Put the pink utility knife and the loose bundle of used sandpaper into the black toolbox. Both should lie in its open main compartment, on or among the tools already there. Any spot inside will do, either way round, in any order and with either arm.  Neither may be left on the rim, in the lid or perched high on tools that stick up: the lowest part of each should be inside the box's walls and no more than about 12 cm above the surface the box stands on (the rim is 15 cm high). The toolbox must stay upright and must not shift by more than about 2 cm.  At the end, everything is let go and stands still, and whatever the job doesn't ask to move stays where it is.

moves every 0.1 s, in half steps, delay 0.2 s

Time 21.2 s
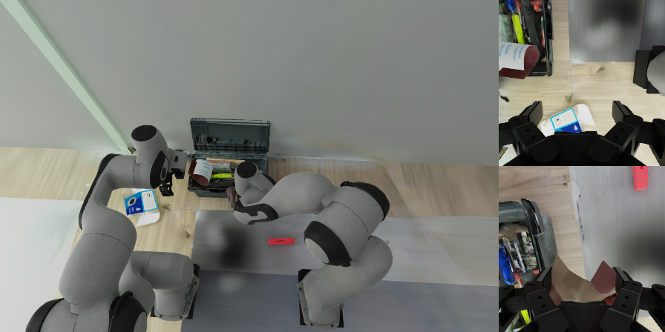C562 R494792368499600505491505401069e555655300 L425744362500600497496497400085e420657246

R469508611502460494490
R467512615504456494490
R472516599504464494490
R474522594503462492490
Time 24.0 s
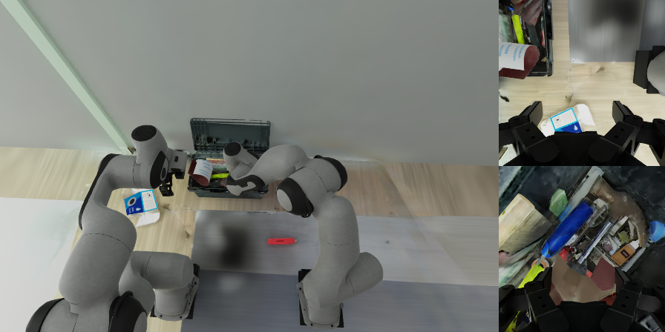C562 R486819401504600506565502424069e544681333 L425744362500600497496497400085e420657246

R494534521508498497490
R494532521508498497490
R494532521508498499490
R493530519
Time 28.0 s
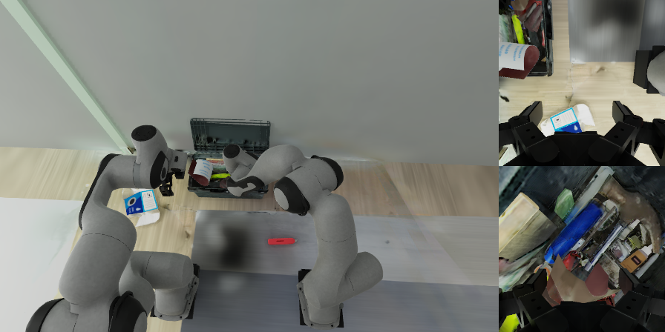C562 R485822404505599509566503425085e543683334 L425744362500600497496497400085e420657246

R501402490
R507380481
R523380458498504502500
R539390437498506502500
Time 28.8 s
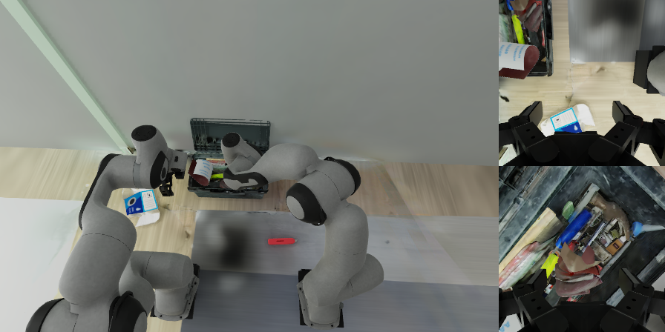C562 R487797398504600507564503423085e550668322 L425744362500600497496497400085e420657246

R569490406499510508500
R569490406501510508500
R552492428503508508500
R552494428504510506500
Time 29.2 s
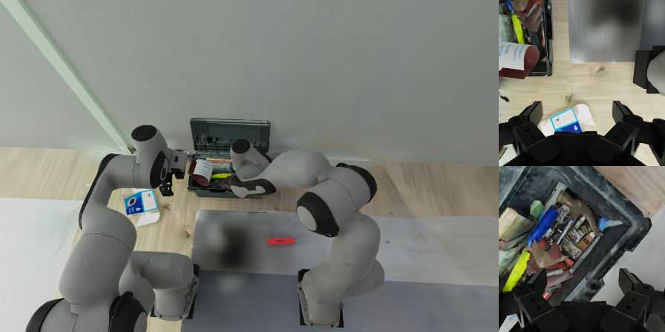C562 R496795385503600504561501420085e555661313 L425744362500600497496497400085e420657246

R554494425504514504500
R559498417504516504500
R549496432504516504500
R550498430508520499500
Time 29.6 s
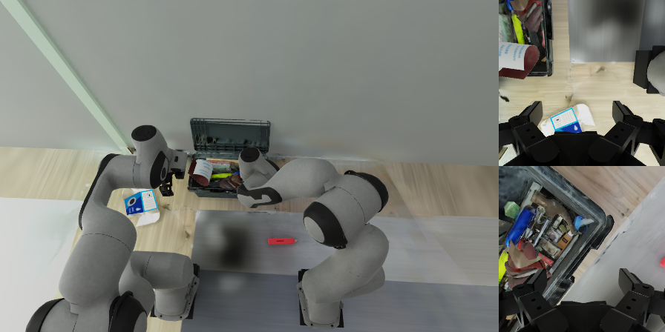C562 R504795374502600503557501418085e557656305 L425744362500600497496497400085e420657246

R552500426510524497500
R555506417512528495500
R545504434512522497500
R545508432514524495500
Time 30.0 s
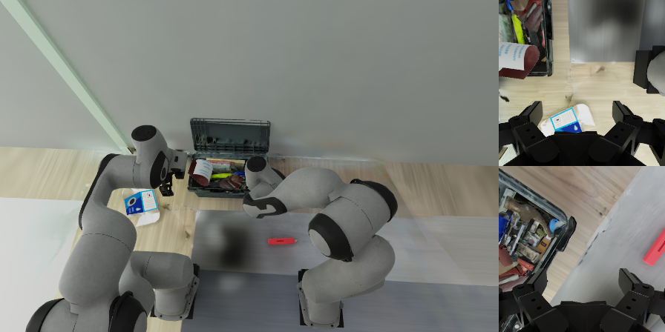C562 R511796364505600503548500412085e559653297 L425744362500600497496497400085e420657246

R546510430515526493500
R550514420515528493500
R537510435512522495500
R537514433512522495500
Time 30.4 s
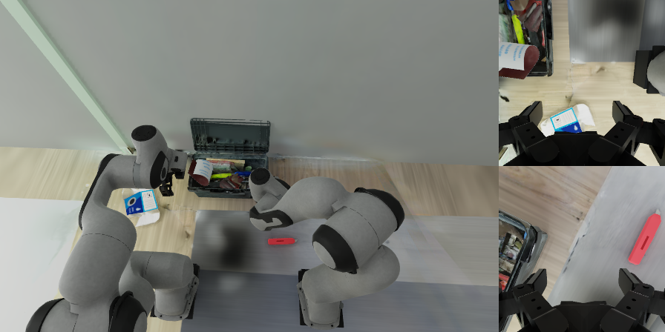C562 R517798356510599505538501407085e560652292 L425744362500600497496497400085e420657246

R539518433510524495500
R542526424510528495500
R531522437510522497500
R531528437508522497500
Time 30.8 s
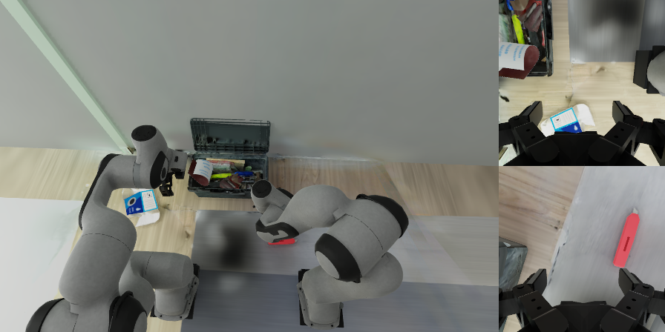C562 R523802345516599504525500403085e560651288 L425744362500600497496497400085e420657246

R531536437506524498500
R535544433506526496500
R533560433504524498500
R529570439500522500500
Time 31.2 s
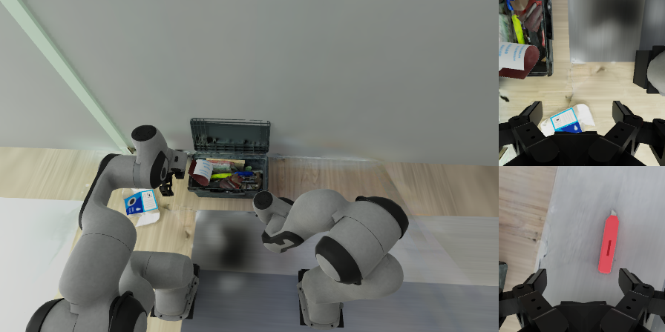C562 R528806338521598504515501401085e560651289 L425744362500600497496497400085e420657246

R520576446496520502500
R511566457492516505500
R503562468493512507500
R496556480495508508500
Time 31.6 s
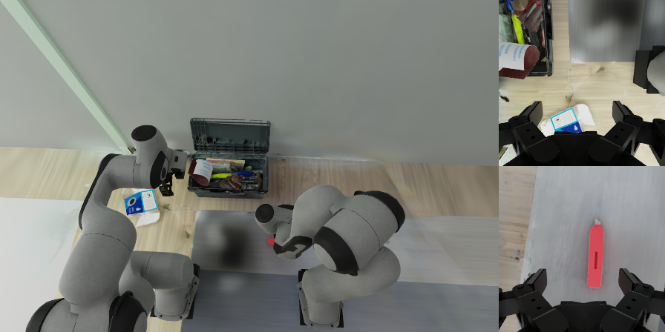C562 R534814331525597505507503400085e560652295 L425744362500600497496497400085e420657246

R493550489497508508500
R491546489496506506500
R487542487496506506500
R485536487496504506500
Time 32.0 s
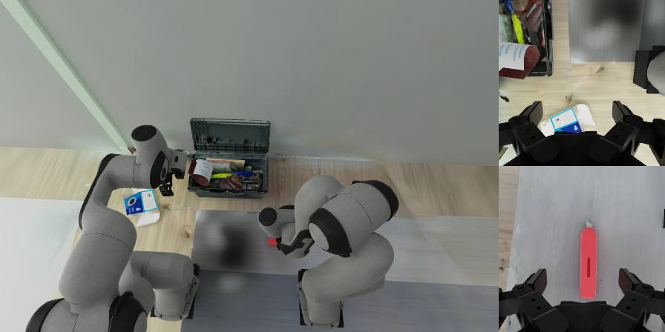C562 R537819329525597503504502400085e559655303 L425744362500600497496497400085e420657246

R483534487496502506500
R485534489496502506500
R485536489496502506500
R485530489496502506500
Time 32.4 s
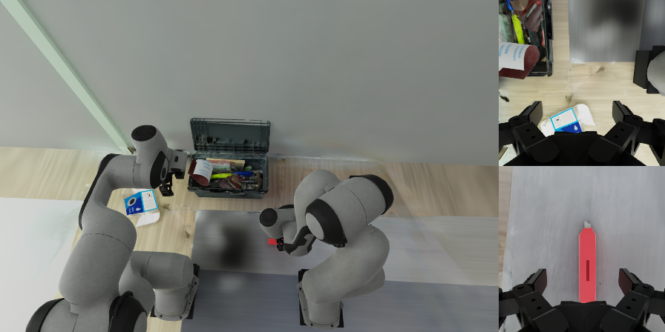C562 R537822329525597503504502400085e558658309 L425744362500600497496497400085e420657246

R485526489496502506500
R483520489496502506500
R483518489498502506500
R483516489498502506500
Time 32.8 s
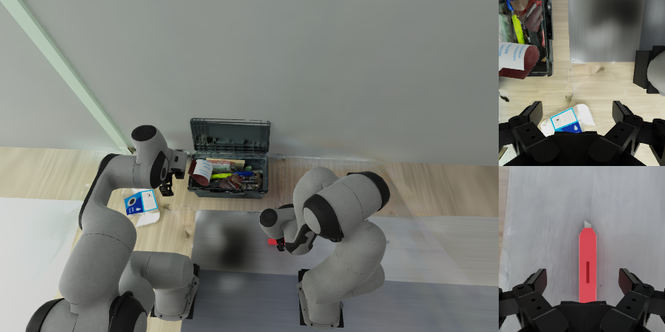C562 R537824329525597502504501400085e558659311 L425744362500600497496497400085e420657246

R483514489498502506500
R487514489498502504500
R491510493
R496506496
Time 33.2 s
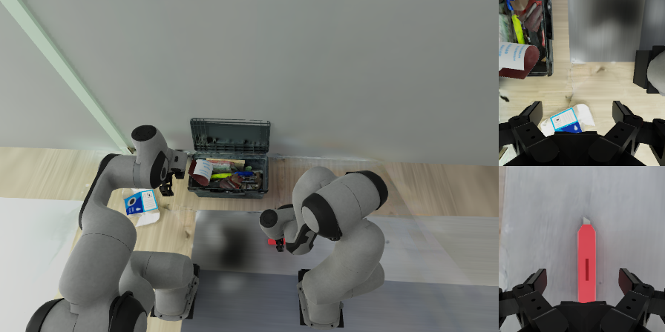C562 R536825328523597502503501400085e557660312 L425744362500600497496497400085e420657246

hold
hold
R500496502
hold
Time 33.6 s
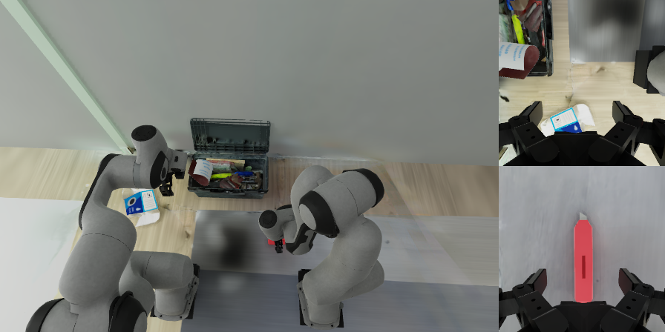C562 R535826328523597501503501400085e556661314 L425744362500600497496497400085e420657246

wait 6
R506512500
R510526499
R512540499500500500500
R510550497
R506554496
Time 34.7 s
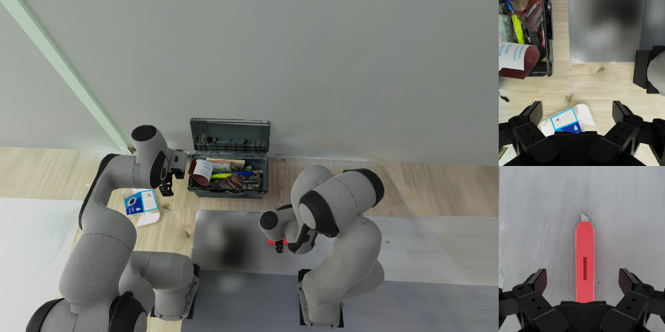C562 R536827328522597504503503400085e556662316 L425744362500600497496497400085e420657246

R502552496494500500500
R498542498494500500500
R498536498
R498532500
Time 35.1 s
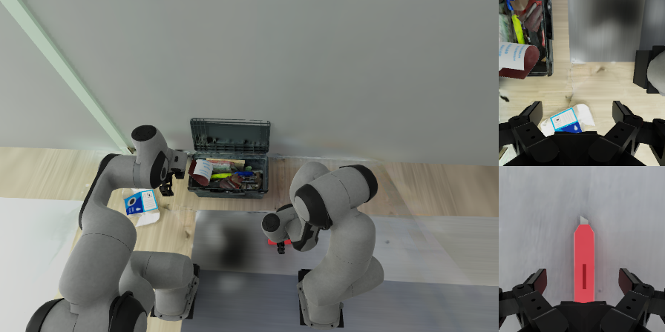C562 R538832327522597503503502400085e554666321 L425744362500600497496497400085e420657246

R500532500
R500532500
R500530500
R500526498
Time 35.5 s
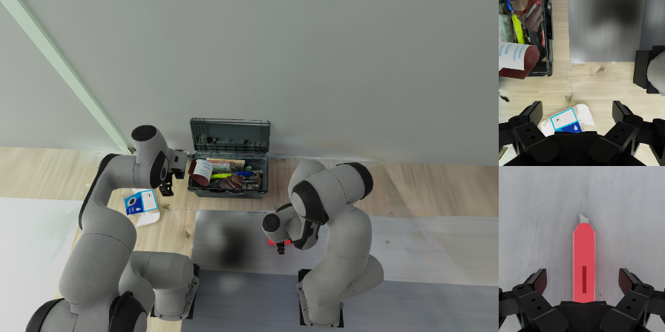C562 R538834328522597503503502400085e553668324 L425744362500600497496497400085e420657246

R498520498
R498516498
R496514498
R496514500
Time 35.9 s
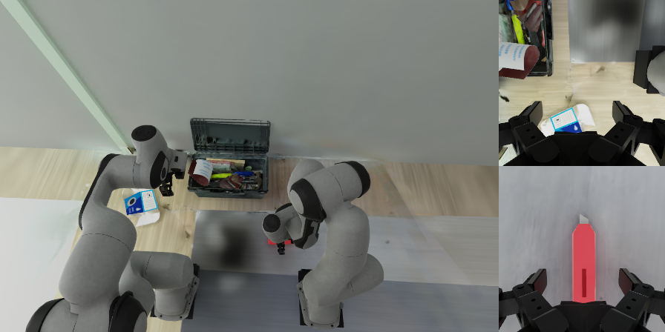C562 R538836328522597502503502400085e553670325 L425744362500600497496497400085e420657246

R498512500
R498510498
R500506498
hold
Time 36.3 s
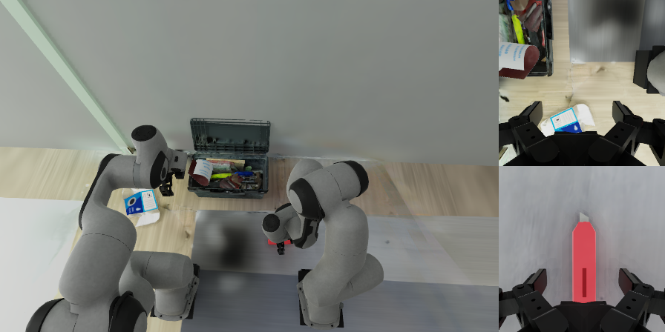C562 R538837328522597502503501400085e552670326 L425744362500600497496497400085e420657246

hold
hold
R500496502
R500496502
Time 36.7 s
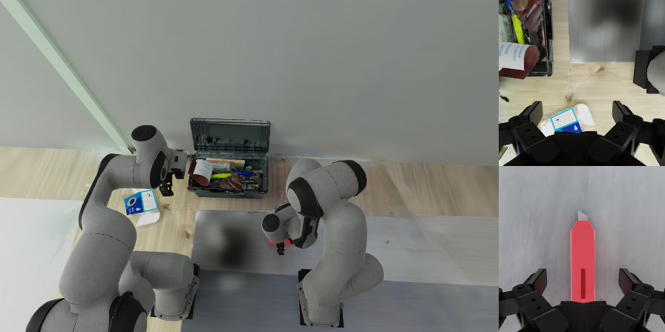C562 R538838327522598501503500400085e552671327 L425744362500600497496497400085e420657246

R500496502
R500496502
R500496502
R500496502
R500496502
R500496502500500500460
R500496502500500500460
R500496502500500500460
R500496502500500500460
R500496500500500500460
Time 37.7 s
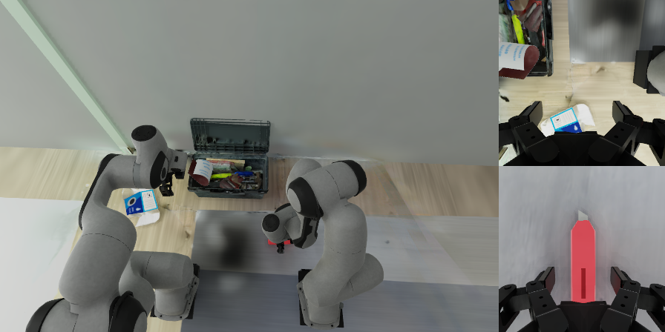C562 R538838327522598501503500400051e552671327 L425744362500600497496497400085e420657246

R500498504502500500460
R502500502500500498473
R502500502500500498472
R504500500500500498472
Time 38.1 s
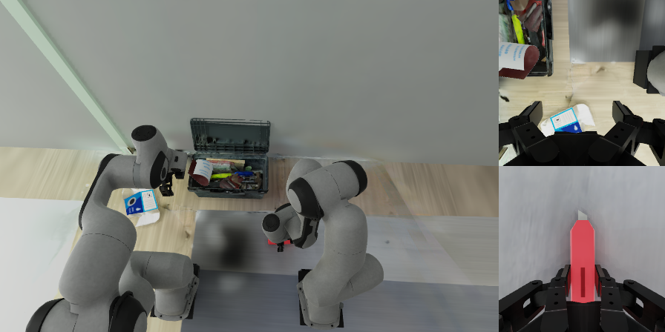C562 R538837327522598501503501400028e552671327 L425744362500600497496497400085e420657246

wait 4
R500488500
R498476498
R492452499
R488430495
R487416491
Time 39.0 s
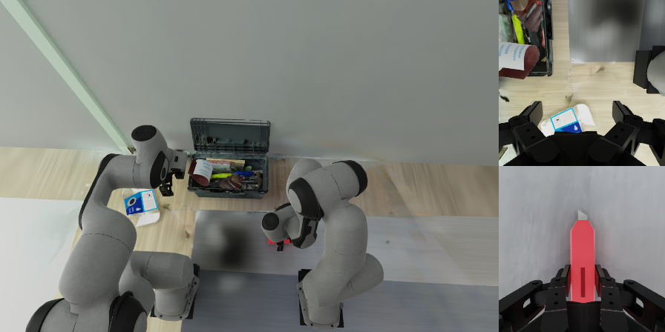C562 R537837329522597500502500400028e552669325 L425744362500600497496497400085e420657246

R493410491
R503422490
R509438489
R513460489
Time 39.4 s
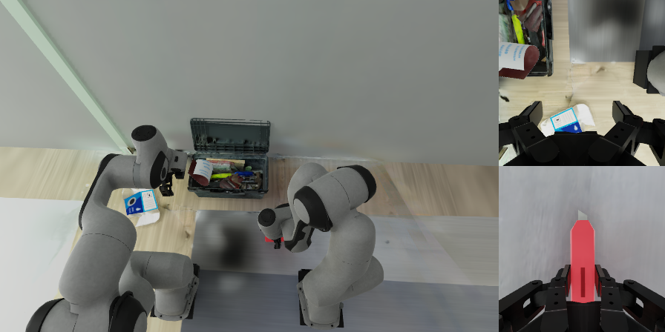C562 R533827329522598500503499400028e554663316 L425744362500600497496497400085e420657246

R513478489
R513488489
R511494489
R509494491
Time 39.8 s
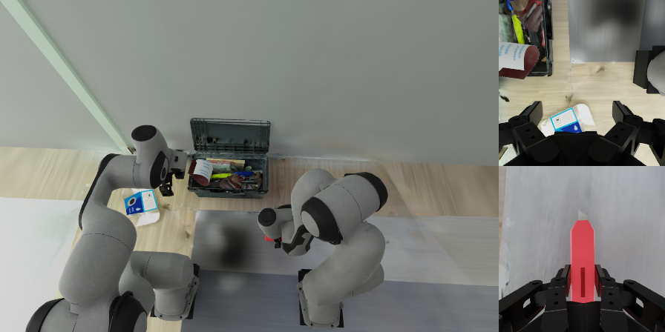C562 R534823329522597502503501400028e557658310 L425744362500600497496497400085e420657246

R507494491
R505494494
R504494496
R502494500
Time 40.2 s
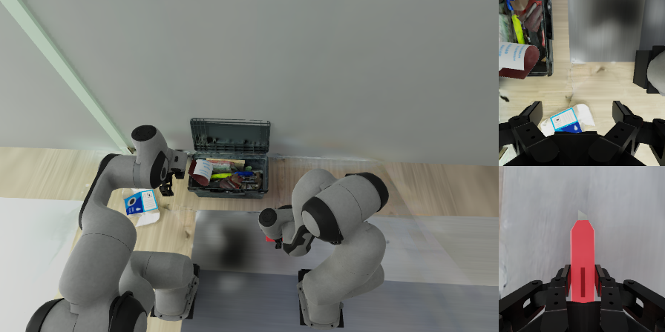C562 R535823328522597501503500400028e557658309 L425744362500600497496497400085e420657246

R500494502
hold
hold
hold
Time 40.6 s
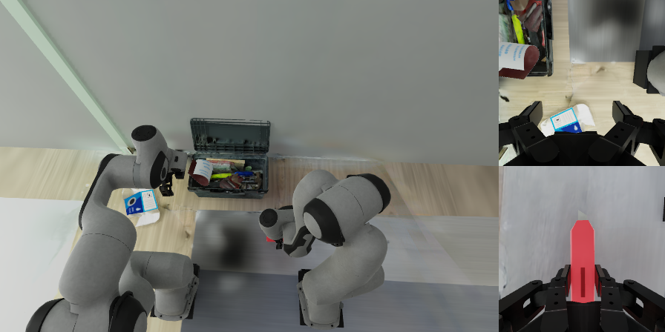C562 R535822328522597501503501400028e558657308 L425744362500600497496497400085e420657246

hold
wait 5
R496498504500498500490
R495494510500496500490
R486480529500490498490
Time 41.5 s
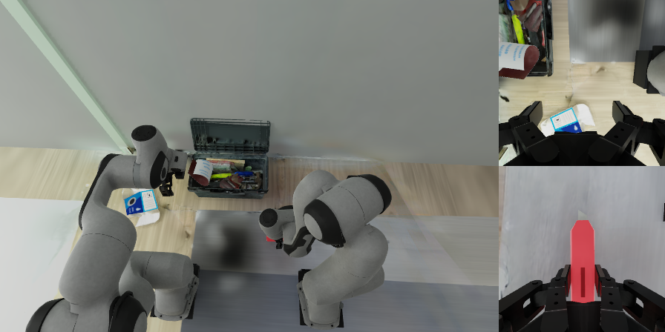C562 R535822328522597501503501400028e558657307 L425744362500600497496497400085e420657246

R478466550502486496490
R464444581504478494490
R454426606507472491490
R446416623507466491490
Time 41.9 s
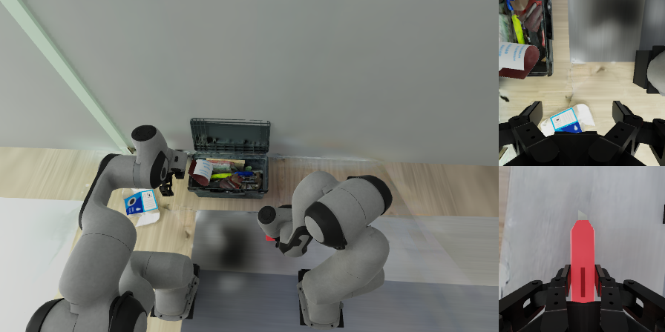C562 R533819331524597500509498400028e558656304 L425744362500600497496497400085e420657246

R442412631507464491490
R446424623504466496490
R451438610502470498490
R456450600500474500490
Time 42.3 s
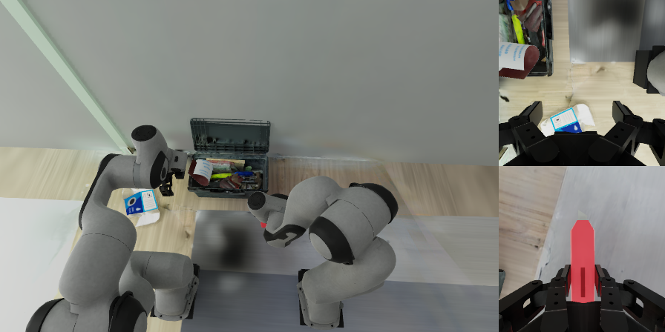C562 R525806350527596508528500404028e559653298 L425744362500600497496497400085e420657246

R468470571498482500490
R468474571498484502490
R464476575498482504490
R459474588496478506490
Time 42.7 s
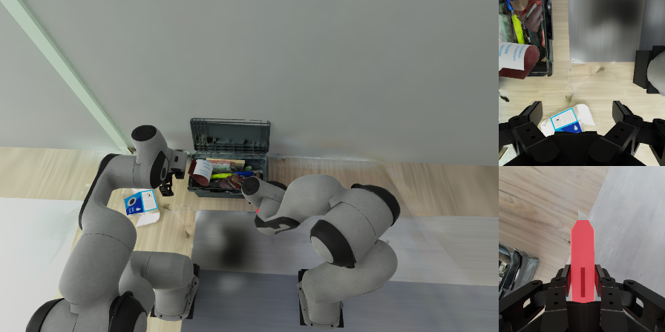C562 R521799360526596511539500408028e559653297 L425744362500600497496497400085e420657246

R464482573496484504490
R462486579496482504490
R458490582495482506490
R453490592495478506490
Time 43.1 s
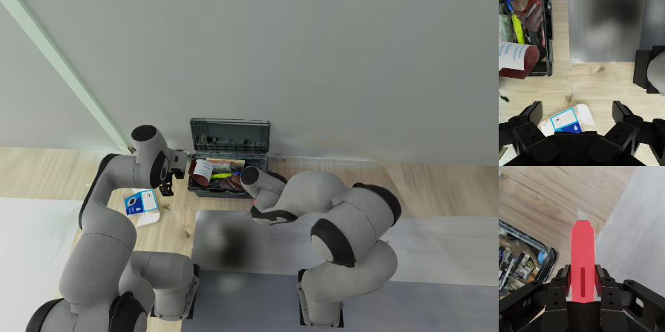C562 R518794369523596513547501412028e559653298 L425744362500600497496497400085e420657246

R460496575495484506490
R456502582495482506490
R451508584495480506490
R445510591494476504490
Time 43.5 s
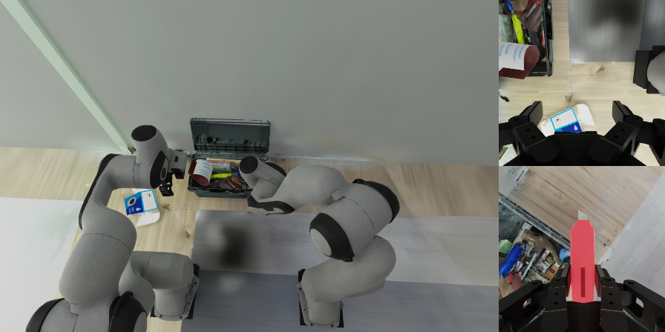C562 R514790380519597515557501418028e559655302 L425744362500600497496497400085e420657246

R438524595494474504490
R434538598492472505490
R441546587494476504490
R448570578494480502490
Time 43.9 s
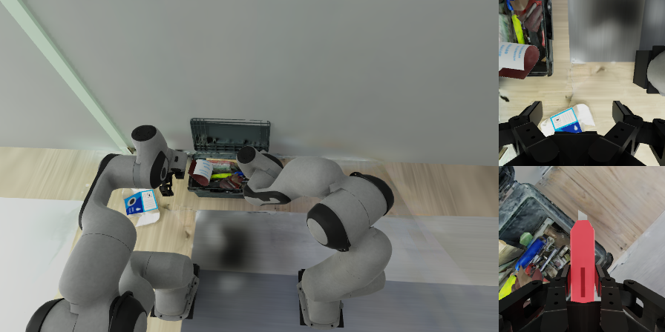C562 R508789389515598515567502426028e558657308 L425744362500600497496497400085e420657246

R456588570496482500490
R465590561498484498490
R474602552500488498490
R480606546502492500490
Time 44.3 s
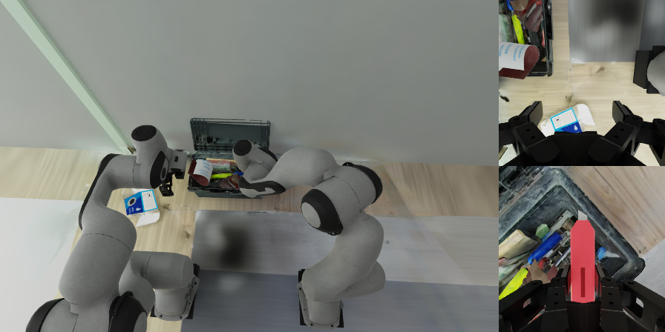C562 R502797396512598513573500432028e557663318 L425744362500600497496497400085e420657246

R483602541504494500490
R485586535506496500490
R487574533506498500490
R486564531508500499490
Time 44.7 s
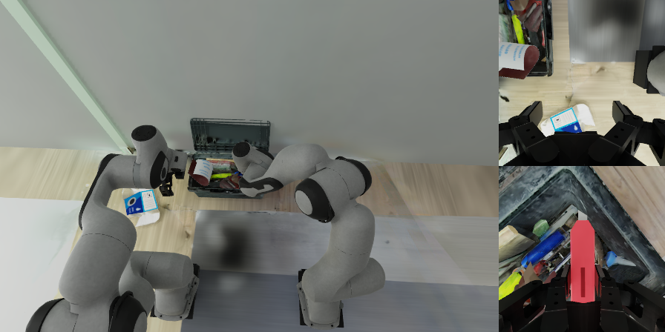C562 R501809398512599511576498435028e555670327 L425744362500600497496497400085e420657246

R486556531508500501490
R488552529508500501490
R488548527508500499490
R490546527508500499490
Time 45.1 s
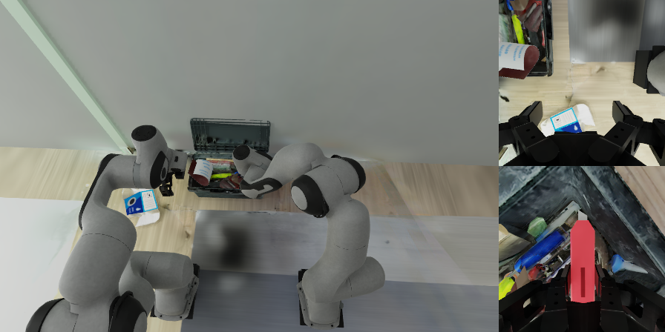C562 R501814399512599511577498436028e553674330 L425744362500600497496497400085e420657246

R490544525508502499490
R488544525508502499490
R490544525508500499490
R490540525508500501490
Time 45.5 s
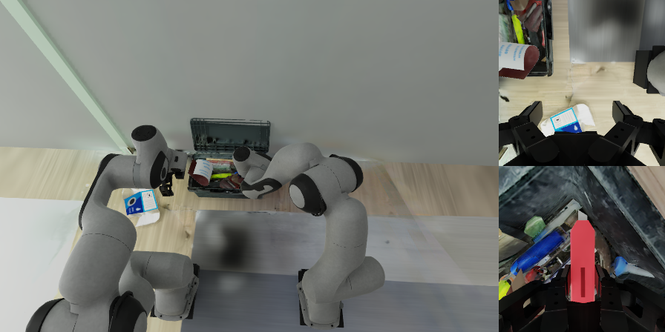C562 R501818399512599511576498436028e552676332 L425744362500600497496497400085e420657246

R490534525506500502490
R490530525506502502490
R490526525508500499490
R490524523508500499490
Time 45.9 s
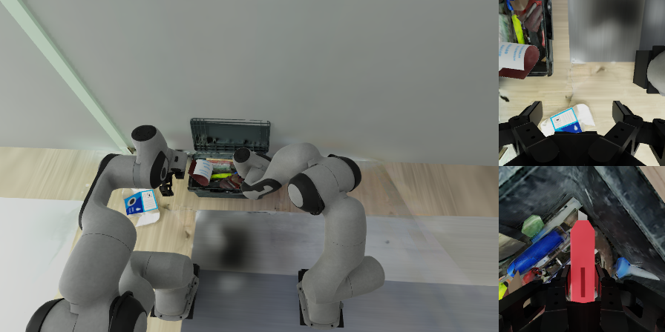C562 R501819399512599511577498436028e552677333 L425744362500600497496497400085e420657246

R490526523506500500490
R491524519
R493520515
R495512508
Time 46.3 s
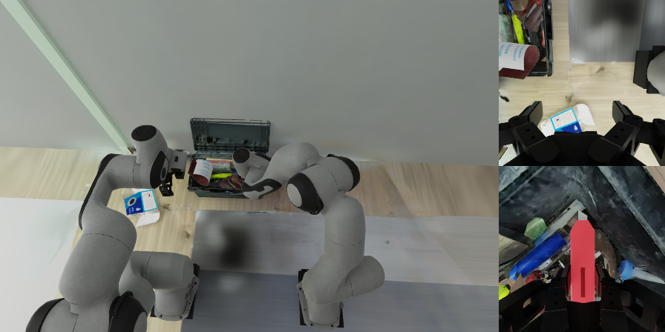C562 R500821401512598513577499436028e551679334 L425744362500600497496497400085e420657246

R498502504
R500494500
R502490498
R502490498
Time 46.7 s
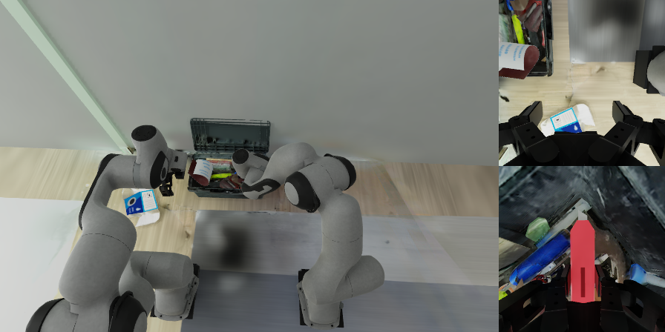C562 R499824402512598514577500436028e550681336 L425744362500600497496497400085e420657246

R504492496
R504492496
R504492496
R504492496
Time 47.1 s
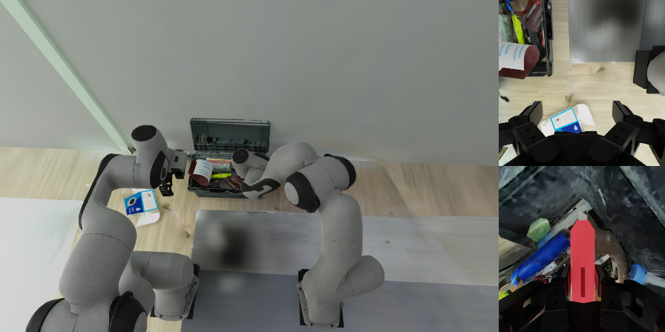C562 R499823403512598514577500436028e550681336 L425744362500600497496497400085e420657246

R504492496
R504494494
R504496494
R505500492
R505500492
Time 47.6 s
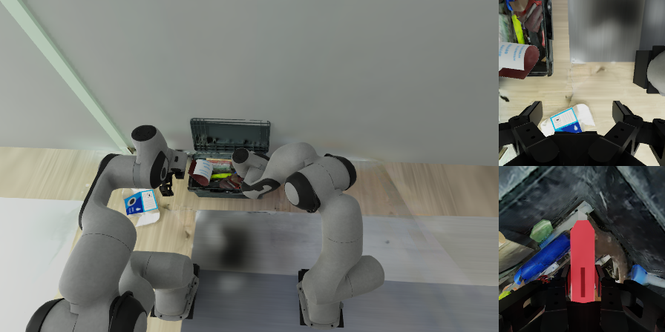C562 R499822403511598514577500436028e550680335 L425744362500600497496497400085e420657246

R503500492
R504500496
hold
hold
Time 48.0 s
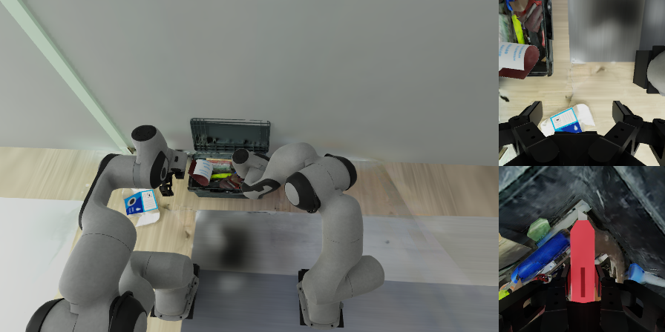C562 R500822402512598514577500436028e550680335 L425744362500600497496497400085e420657246

hold
hold
R500500500500502500524
R500500500500502500524
R500500500500502500524
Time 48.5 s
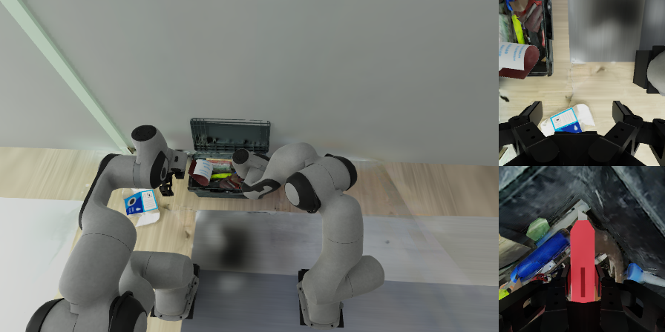C562 R500822402512598514577500436028e551680335 L425744362500600497496497400085e420657246

R500500500500500500515
hold
hold
hold
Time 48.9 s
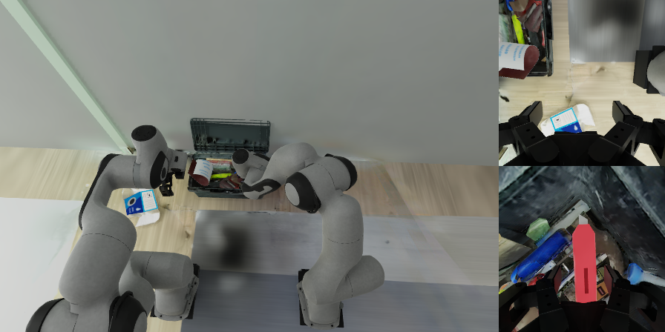C562 R500822402512598514577500436052e551680335 L425744362500600497496497400085e420657246

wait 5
R500492500
R498482500
R498452498
R496424494
R493386489
R495358482
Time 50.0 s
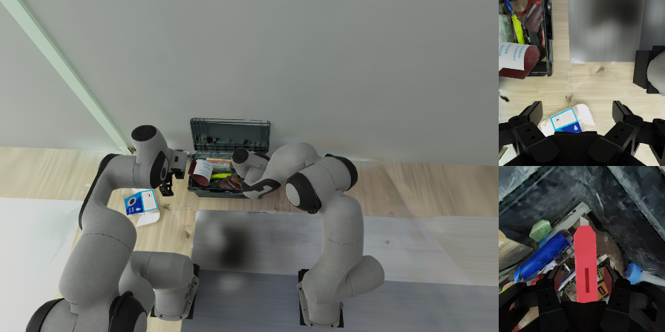C562 R499819403512598515576500436052e551677332 L425744362500600497496497400085e420657246

R496340480
R498334478
R500352480
R500374480
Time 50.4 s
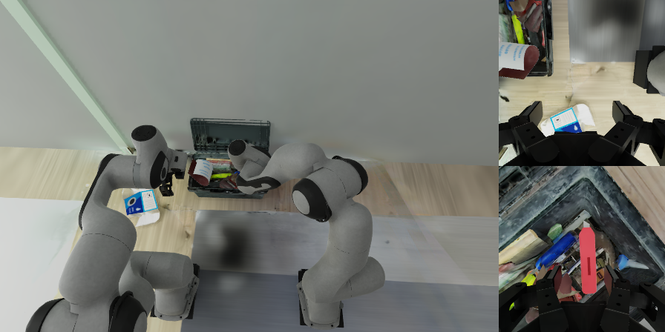C562 R497794401513598515576500435052e555667322 L425744362500600497496497400085e420657246

R503414484
R501446486
R501476490494498504500
R499494492494498504500
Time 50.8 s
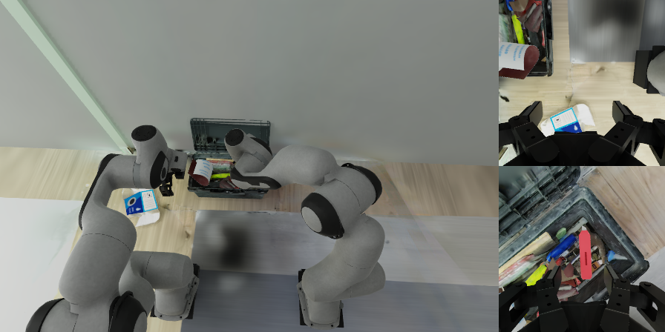C562 R497780400514598516576500435052e557660313 L425744362500600497496497400085e420657246

R500502494494498504500
R498502496494498504500
R496502496496498504500
R494500496496498504500
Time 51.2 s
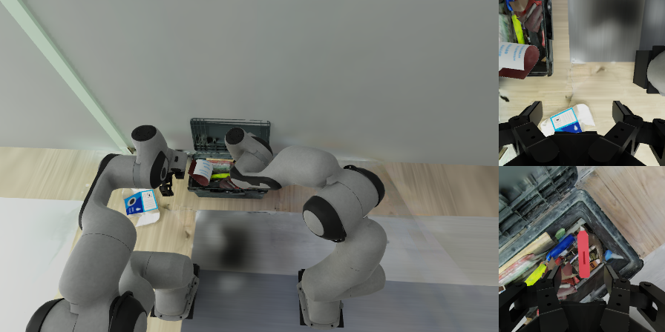C562 R498779399514598516576500435052e557659312 L425744362500600497496497400085e420657246

R494500498
R496500500
hold
hold
